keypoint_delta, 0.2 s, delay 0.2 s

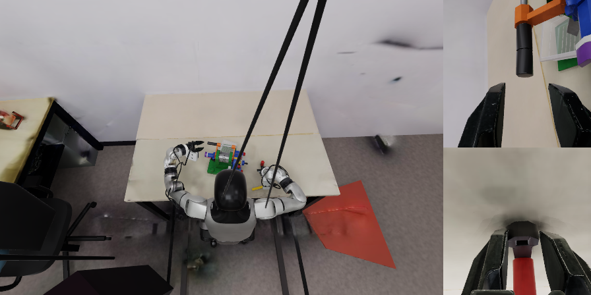R 236 1106 456, 0 89 45, -100 1 -2, 24. L -120 947 548, 81 35 48, -9 87 -49, 32. Camera 1119, -1 87 49, 100 1 0

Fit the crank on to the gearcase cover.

R501475500473502499521501500 L500500500501496502500504498
